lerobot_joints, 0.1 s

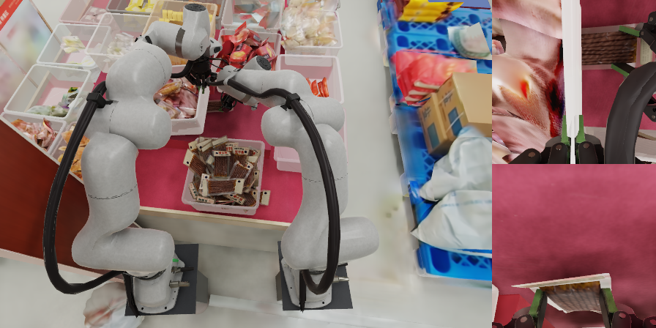R joints 9 47 12 -90 36 148 91, 698 38 111, 13 51 -85, -98 22 -2, 54. L joints -5 36 -12 -79 10 107 -11, 669 115 250, -11 8 -99, -10 -99 -7, 7. Camera -158 -46 1181, 45 -1 -89, -3 -100 0
{"right_j1.pos": 9.5, "right_j2.pos": 47.3, "right_j3.pos": 11.9, "right_j4.pos": -89.9, "right_j5.pos": 36.0, "right_j6.pos": 148.2, "right_j7.pos": 91.3, "right_grip.pos": 59, "left_j1.pos": -5.2, "left_j2.pos": 36.1, "left_j3.pos": -11.5, "left_j4.pos": -79.0, "left_j5.pos": 9.8, "left_j6.pos": 106.8, "left_j7.pos": -11.2, "left_grip.pos": 8}

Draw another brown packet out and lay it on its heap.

{"right_j1.pos": 7.9, "right_j2.pos": 41.7, "right_j3.pos": 10.5, "right_j4.pos": -95.4, "right_j5.pos": 34.9, "right_j6.pos": 145.5, "right_j7.pos": 91.1, "right_grip.pos": 15, "left_j1.pos": -5.2, "left_j2.pos": 36.1, "left_j3.pos": -11.5, "left_j4.pos": -79.0, "left_j5.pos": 9.8, "left_j6.pos": 106.8, "left_j7.pos": -11.2, "left_grip.pos": 0}
